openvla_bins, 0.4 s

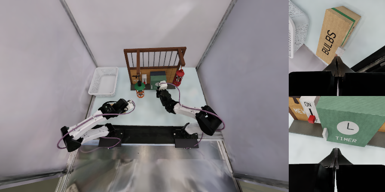R 118 -57 939, -21 -71 67, 98 -20 10, 0. L -216 106 871, 1 -7 100, 45 89 6, 0. Camera 961, -2 -50 -86

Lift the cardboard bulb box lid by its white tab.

129 129 128 127 129 128 0 125 151 149 122 113 135 0
